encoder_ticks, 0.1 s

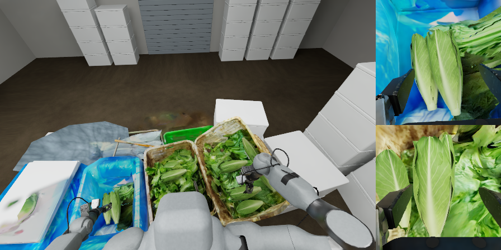R joints -54 -32 16 119 36 -8 -67, 306 -355 612, 4 11 -99, 99 14 6, 86. L joints 8 34 67 -121 -93 9 -3, 276 547 476, 57 10 -82, 18 -98 0, 79. Camera -78 -18 1616, 68 -1 -73, -4 -100 -2
1436,1686,2228,3404,2463,1958,1283,86,2138,2433,2815,675,987,2154,2009,79

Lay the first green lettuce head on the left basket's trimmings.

1449,1676,2198,3401,2461,1976,1292,86,2138,2433,2815,675,987,2154,2009,79
